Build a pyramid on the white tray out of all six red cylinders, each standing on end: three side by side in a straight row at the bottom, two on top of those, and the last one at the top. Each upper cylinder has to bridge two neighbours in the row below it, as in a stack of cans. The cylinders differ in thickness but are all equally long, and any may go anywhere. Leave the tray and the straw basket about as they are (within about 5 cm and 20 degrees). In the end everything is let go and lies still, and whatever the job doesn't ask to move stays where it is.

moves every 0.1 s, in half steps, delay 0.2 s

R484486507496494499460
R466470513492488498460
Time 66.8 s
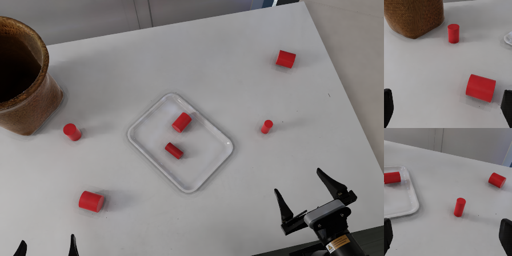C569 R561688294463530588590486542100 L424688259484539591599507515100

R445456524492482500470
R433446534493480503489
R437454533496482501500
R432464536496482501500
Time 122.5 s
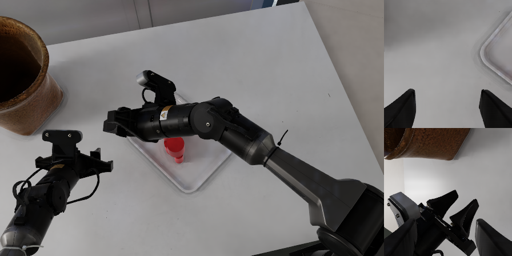C569 R463665313422561513562578510055 L437691311504576564600500495060

R539540536480516479500
R544544541479518477500
R537536535482514481500
R544544539482518479500
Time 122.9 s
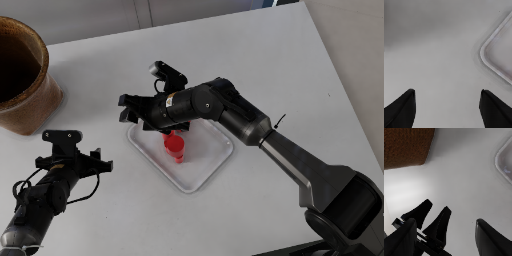C569 R470673320432573509573568492055 L437691311504576564600500495060

R550548540481520477500
R541538534484518482500
R547544537482520479500
R550550540483522478500
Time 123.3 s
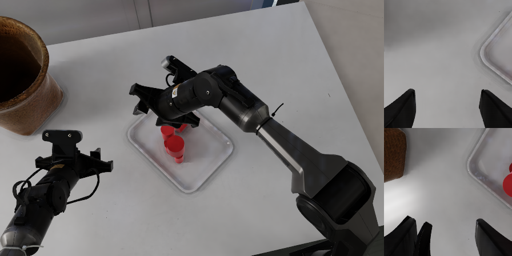C569 R477680326442581508578558477055 L437691311504576564600500495060

R545544535484520480500
R549550536484520480500
R551556536484522480500
R548552534486520480500
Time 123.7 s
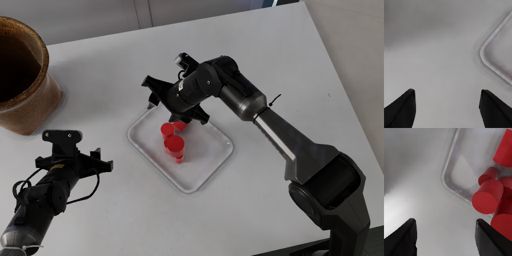C569 R483686331450586506580549465055 L437691311504576564600500495060

R546560533486520480500
R544566531486520480500
R542568530486520480500
R534550522491516486500
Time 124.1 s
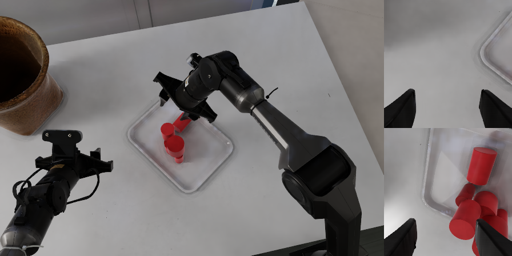C569 R489695336459591504580538453055 L437691311504576564600500495060

R523544516494510490500
R516540512495508493500
R512542511497506493500
R512542509497506493500
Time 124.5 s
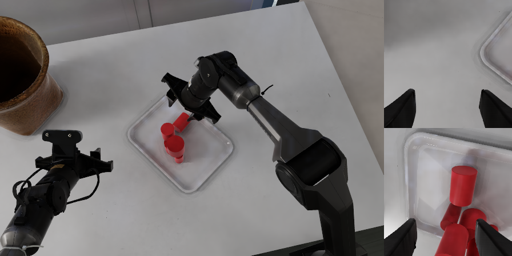C569 R493703339466594502578530445055 L437691311504576564600500495060

R512536509497506493500
R511530507499504496500
R511526507
R510524509499504496500
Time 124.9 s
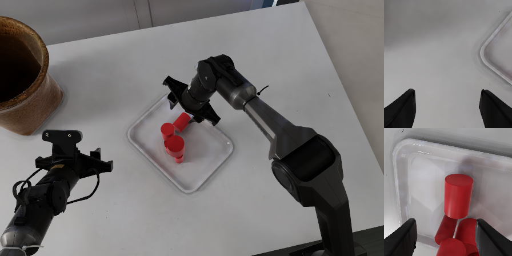C569 R494709339468595501578527443055 L437691311504576564600500495060

R508524508
R508524508
R508516508
R508508508
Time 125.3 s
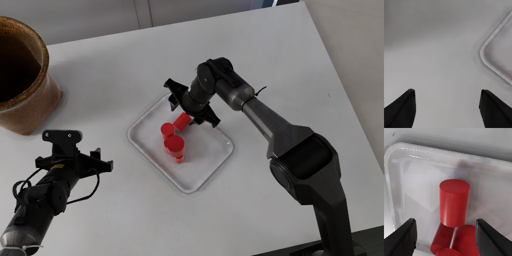C569 R494712339469595500578526442055 L437691311504576564600500495060

R509506506
R509506504
R509506504
R509506504
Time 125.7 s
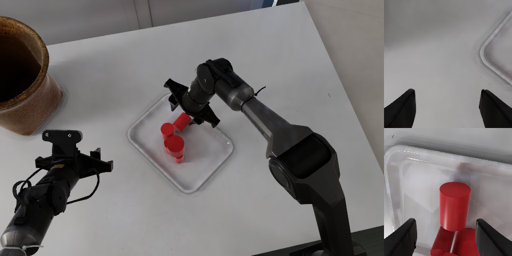C569 R495713340469595501577526442055 L437691311504576564600500495060

R507504504
R505504503
R502504500
hold
hold
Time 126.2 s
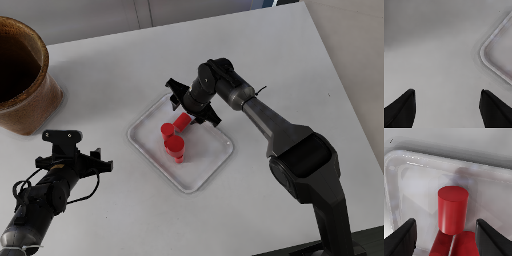C569 R495713341470595501577525442055 L437691311504576564600500495060

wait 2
R496516499
R492528498
R490536498
R490532498
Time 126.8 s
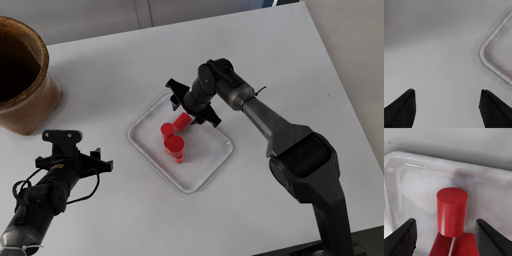C569 R496715341470595501577525442055 L437691311504576564600500495060

R490526498
R490520498
R489516495
R489512493
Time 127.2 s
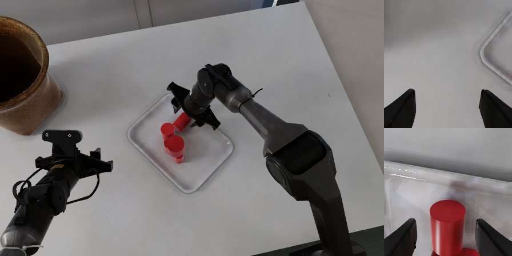C569 R496720341471596502577524440055 L437691311504576564600499495060

R489512493
R489512493
R491512494
R491506494
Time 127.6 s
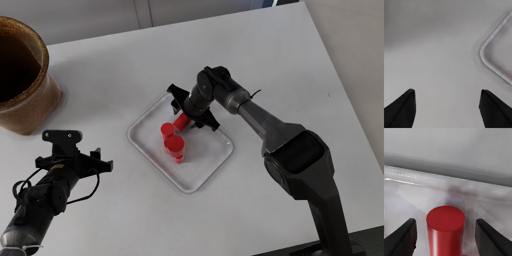C569 R496723342471596502577524440055 L437691311504576564600499495060

R491502494
R489500493
R489498493
R489498493
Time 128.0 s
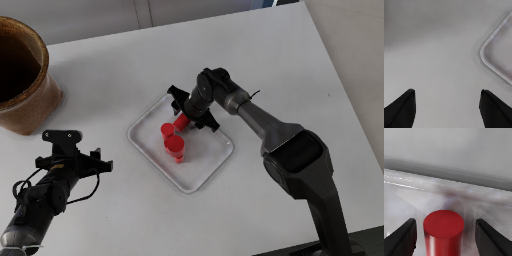C569 R496724341471596502577524441055 L437691311504576564600499495060

R491498494
R491498494
R495498497
hold
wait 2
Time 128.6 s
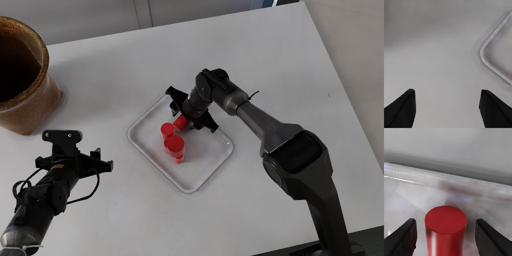C569 R495724341470596501577525441055 L437691311504576564600499495060

hold
R500500500498500500460
R500500500498500500460
R500500500498500500460
R500498500500500500467
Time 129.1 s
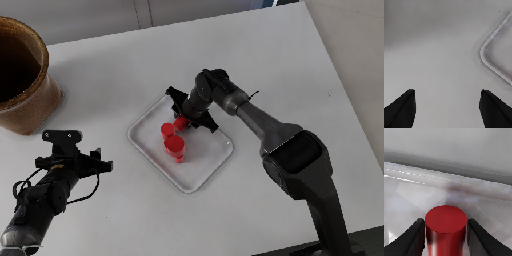C569 R495724341470595501577525441037 L437691311504576564600499495060

R500498500500500500467
R500498500500500500467
R500472500
R500446500
R500410502
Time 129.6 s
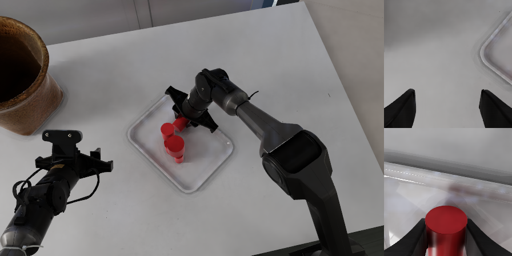C569 R494724341470595501577525442034 L437691311504576564600499495060

R501382504
R490372526513506507490
R479376546524508512490
R471392536529500515490
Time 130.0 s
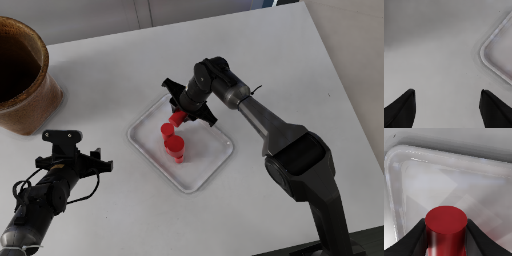C569 R493711341469595500577525442034 L437691311504576564600499495060

R465404517531488515490
R461424501534478514490
R449440497538472515490
R448456492540470515490
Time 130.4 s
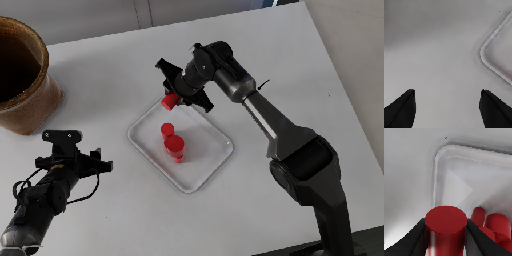C569 R488695346461591512575539447034 L437691311504576564600499495060

R449464490540472515490
R451466491540472513490
R453464491542474514490
R457466490542476514490
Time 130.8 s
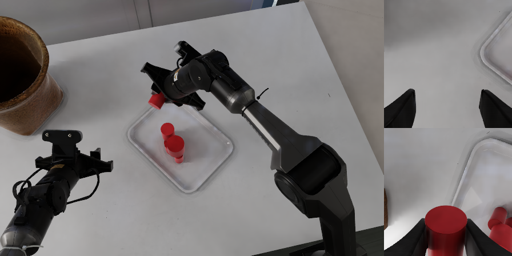C569 R479690344451584523579554472034 L437691311504576564600499495060

R460466489544476512490
R464468486544478512490
R468468487547480511490
R475468486549482509490
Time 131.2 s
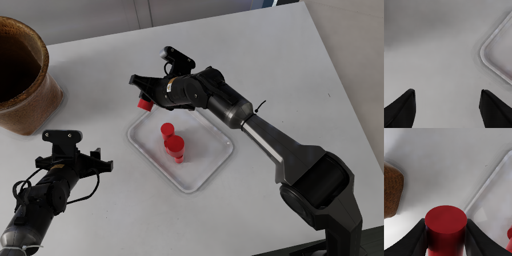C569 R473688342444577530579561493034 L437691311504576564600499495060

R478468487550484507490
R487470485550486505490
R491470486550486505490
R499470485552488504490
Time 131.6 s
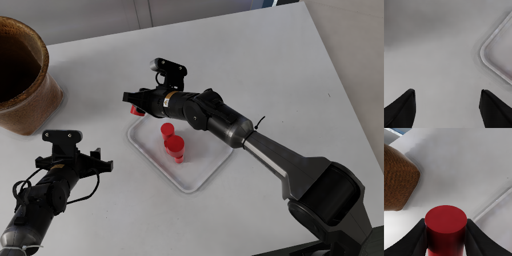C569 R469686339437566540576562517034 L437691311504576564600499495060

R506472485553492500490
R514472485554494498490
R518474484552496498490
R524474485552496496490
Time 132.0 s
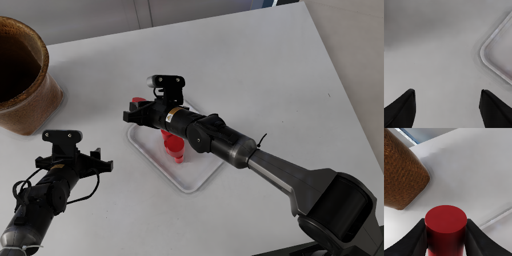C569 R469685335434555551574556537034 L437691311504576564600499495060

R526476483555496494490
R533476483555498492490
R537476480554500490490
R541478481552502489490
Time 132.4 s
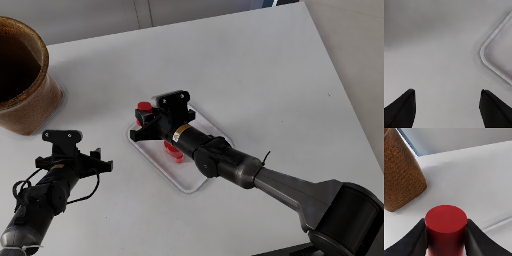C569 R473685333434543561575540552034 L437691311504576564600499495060

R546480480552504489490
R550486479550504487490
R552490479550504487490
R538488488537504492490
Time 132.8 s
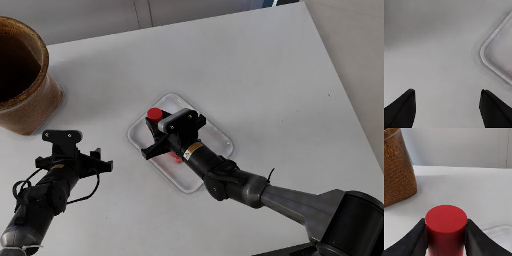C569 R481685329437530572578516561034 L437691311504576564600499495060

R522498493523504497490
R511508496514502501490
R509520496510502500490
R509522498508500500490
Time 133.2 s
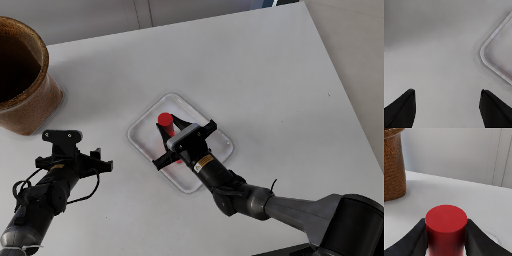C569 R486685328439522576579503562034 L437691311504576564600499495060

R505516497508500500490
R503510497508498502490
R501510494508498502490
R501510494506498501490
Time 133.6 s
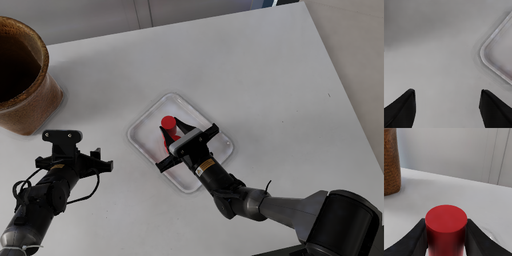C569 R487689328441521578580500560034 L437691311504576564600499495060

R501510494506498501490
R499506494506498501490
R499500496506498501490
R499494496
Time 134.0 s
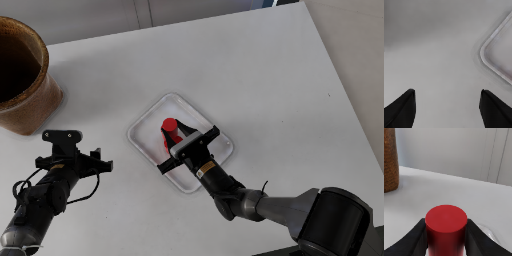C569 R488692328441521578580499560034 L437691311504576564600499495060

R499494496
R499494496
R499492496
R498494498
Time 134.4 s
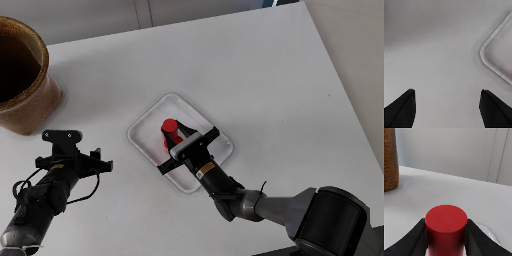C569 R488692327441520578580499560034 L437691311504576564600499495060

R498496498
hold
hold
hold
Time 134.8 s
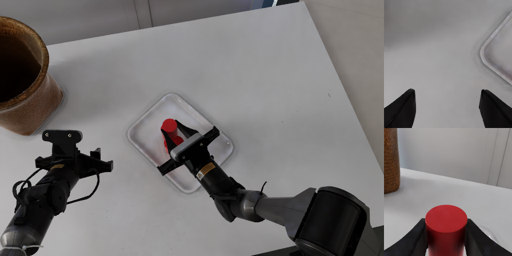C569 R488692327441519578579498561034 L437691311504576564600499495060

R500506498
R498512498
R498512498
R500514500
R500514500
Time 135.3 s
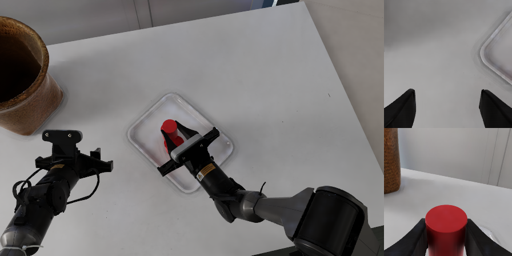C569 R488692327440518578579498561034 L437691311504576564600499495060

R500514500
R500512500
R500506500
hold
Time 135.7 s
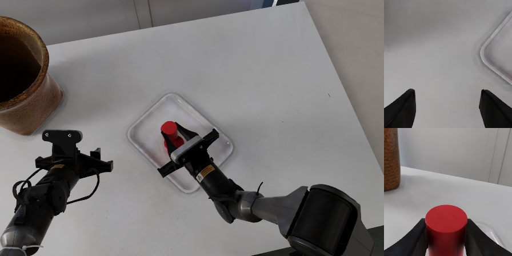C569 R488695327440518578579498561034 L437691311504576564600499495060

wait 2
R500502500500498500528
R500502500500498500528
R500502500500500500522
hold
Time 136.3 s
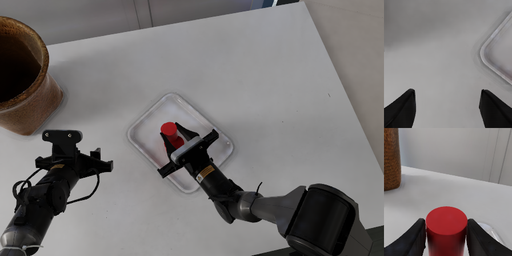C569 R487695326440518578579498561048 L437691311504576564600499495060

hold
R503502503
R503500503
R510478492
R517454479
R538434460
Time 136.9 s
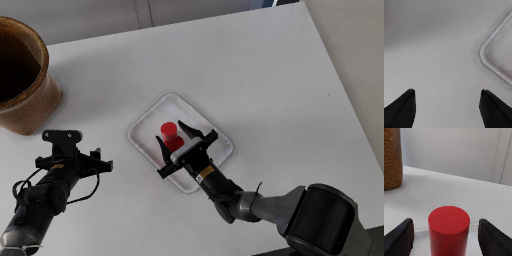C569 R487695326439518577579498562060 L437691311504576564600499495060

R554426443500500502500
R557434439
R554440445
R534464467
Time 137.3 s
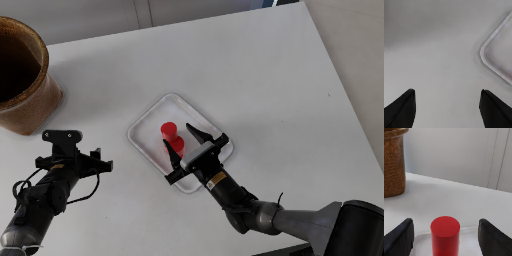C569 R494684320439517578579499562060 L437691311504576564600499495060

R516484483
R506498493
R501500496
hold
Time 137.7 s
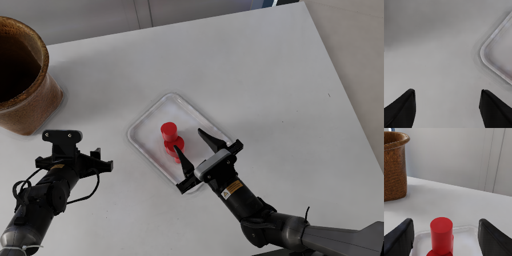C569 R499678314440516578579500561060 L437691311504576564600499495060

hold
hold
hold
hold
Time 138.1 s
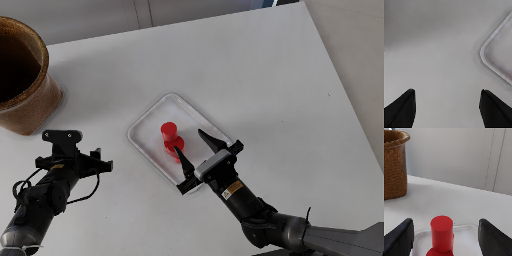C569 R499678314440517578579500561060 L437691311504576564600499495060

hold
hold
hold
hold
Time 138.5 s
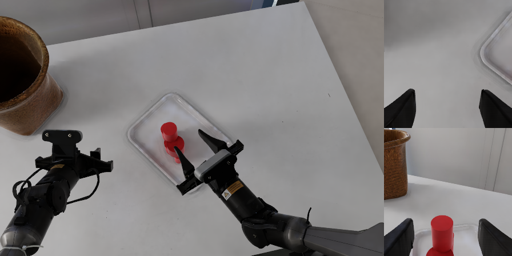C569 R499678314440517578579499561060 L437691311504576564600499495060

hold
hold
hold
hold
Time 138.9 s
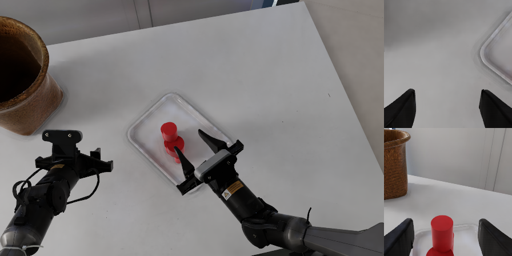C569 R499678314440517578579499561060 L437691311504576564600499495060

hold
hold
hold
hold
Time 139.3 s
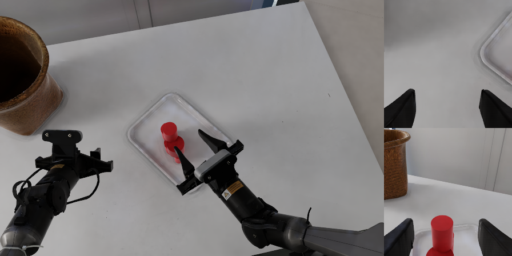C569 R499678314440517578579499561060 L437691311504576564600499495060

done
